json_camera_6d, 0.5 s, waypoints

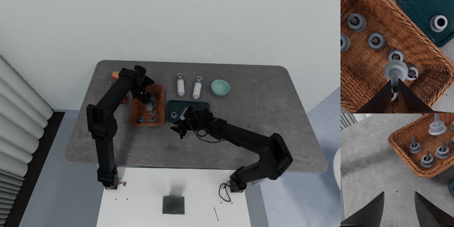R 19 62 913, -82 9 56, 41 -59 70, 34. L -128 -65 997, 24 38 89, 73 54 -43, 5. Camera 953, 1 -54 -84
{"right": {"position": [0.019, 0.062, 0.913], "rotation": [-0.388, -0.806, -0.446, 0.414, -0.585, 0.697], "gripper": 0.034}, "left": {"position": [-0.128, -0.065, 0.997], "rotation": [0.643, -0.751, 0.149, 0.727, 0.538, -0.427], "gripper": 0.005}}

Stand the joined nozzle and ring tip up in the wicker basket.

{"right": {"position": [0.016, 0.093, 0.927], "rotation": [0.054, -0.913, 0.405, 0.748, 0.306, 0.589], "gripper": 0.034}, "left": {"position": [-0.168, -0.073, 1.101], "rotation": [0.202, -0.911, 0.358, 0.979, 0.177, -0.101], "gripper": 0.000}}
